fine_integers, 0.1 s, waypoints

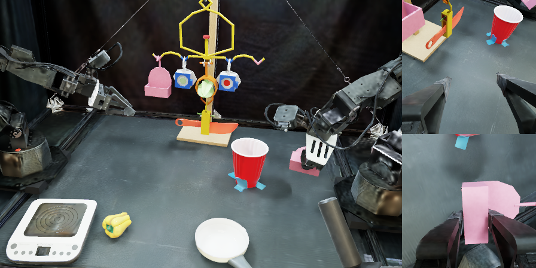R -7 -274 136, 43 17 -89, 89 -25 38, 27. L 104 196 183, 29 -86 -42, -91 -39 15, 57. Camera -808 -98 618, 88 9 -47, 12 -99 4
-696,-27433,13621,22756,18378,6850,2662,10357,19624,18282,18781,-11170,10605,5672

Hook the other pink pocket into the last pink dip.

2710,-25451,16123,21020,17661,8451,0,6579,20091,15219,20544,-10648,9479,5790
